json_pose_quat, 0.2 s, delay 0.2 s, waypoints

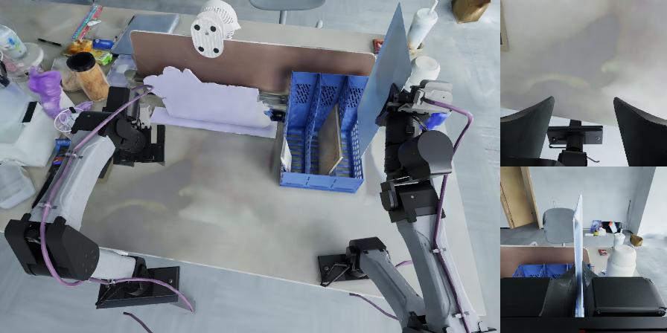R 285 -342 426, 93 -20 32, -22 -98 1, 4. L 296 262 188, 39 -1 -92, -4 -100 0, 83. Camera -143 -6 874, 50 -2 -86, -7 -100 -2
{"right": {"position": [0.285, -0.342, 0.426], "rotation": [0.091, 0.582, -0.061, 0.806], "gripper": 0.004}, "left": {"position": [0.296, 0.262, 0.188], "rotation": [0.003, 0.980, -0.022, 0.200], "gripper": 0.083}}

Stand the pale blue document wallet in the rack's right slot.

{"right": {"position": [0.292, -0.343, 0.394], "rotation": [0.076, 0.581, -0.052, 0.808], "gripper": 0.000}, "left": {"rotation": [-0.001, 0.980, -0.022, 0.198], "gripper": 0.084}}
